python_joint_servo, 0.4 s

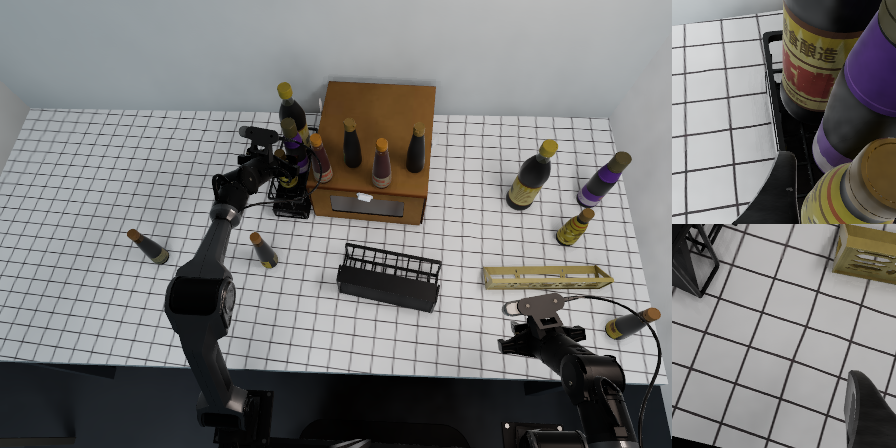R joints 6 48 -36 10 51 -13, 205 -252 178, 49 14 -86, 26 -97 -1, 24. L joints -2 116 -93 -25 25 30, 567 282 175, 75 -13 -65, -18 -98 0, 68. Camera -6 2 1029, 42 13 -90, 11 -99 -10
right.servo_j([0.113, 0.838, -0.625, 0.171, 0.887, -0.223])
right.gripper.move(0.024)
left.servo_j([-0.028, 2.027, -1.619, -0.443, 0.431, 0.526])
left.gripper.move(0.068)

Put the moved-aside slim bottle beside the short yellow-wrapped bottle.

left.servo_j([-0.010, 1.863, -1.487, -0.418, 0.476, 0.502])
left.gripper.move(0.070)
